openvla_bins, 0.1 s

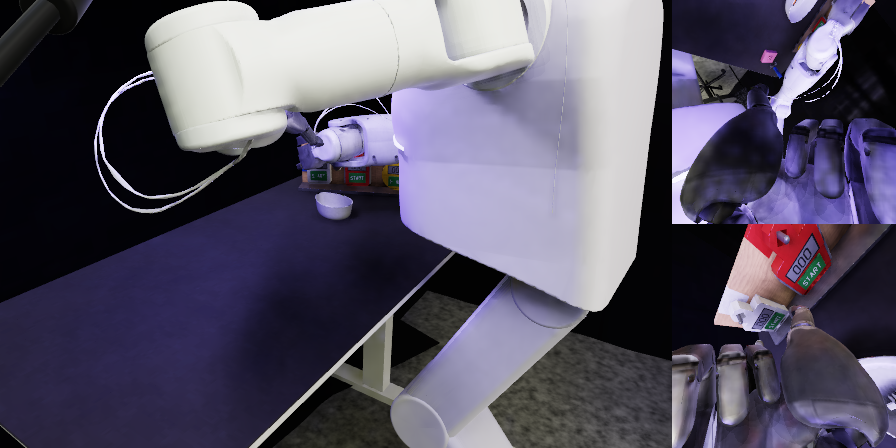R -37 -169 1398, 26 -3 97, 95 17 -25, 72, tips -53 -56 201, -52 -139 201, -21 -78 100, -1 -80 94, 19 -82 88. L -27 -198 937, 33 27 91, 34 -93 16, 93, tips -46 52 201, -47 161 199, -12 79 104, 7 80 96, 27 83 87. Camera 498, 0 -92 -40

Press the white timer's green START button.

136 136 133 119 135 136 255 127 130 128 127 126 128 128 128 128 128 128 128 128 128 128 128 128 128 128 128 128 255 128 128 128 128 128 128 128 128 128 128 128 128 128 128 128
